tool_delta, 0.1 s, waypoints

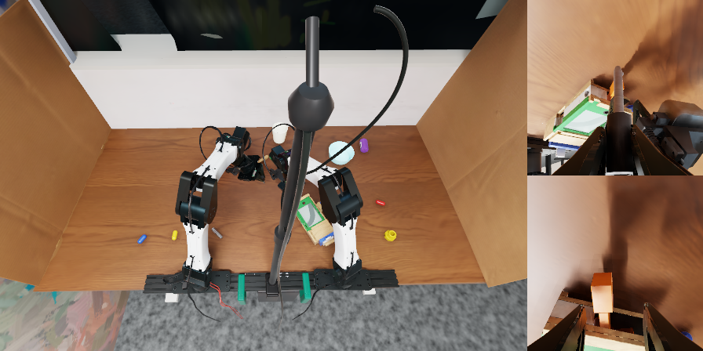R 133 931 528, 19 98 4, 70 -17 70, 33. L -2 857 549, 58 82 -2, 33 -21 92, 13. Camera 995, 1 84 55, 100 -1 0

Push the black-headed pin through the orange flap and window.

R505495509498483499493 L500500500500500500487
